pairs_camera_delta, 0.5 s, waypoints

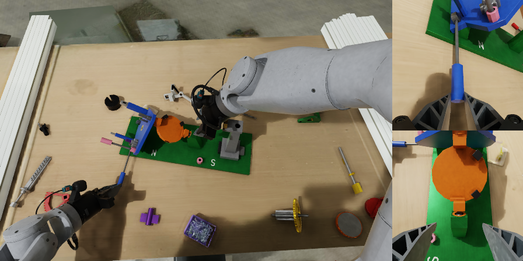R 4 -14 691, -48 33 81, 17 -87 46, 50. L -238 175 725, 46 -29 84, 85 -11 -51, 13. Camera 757, 0 -46 -89

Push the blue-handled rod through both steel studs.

R: position x=+0 y=+0 z=+0 rotation rx=+0.1 ry=+0.0 rz=+0.0 grip=+1 | L: position x=+1 y=-8 z=+4 rotation rx=+0.1 ry=-0.1 rz=+0.0 grip=-13
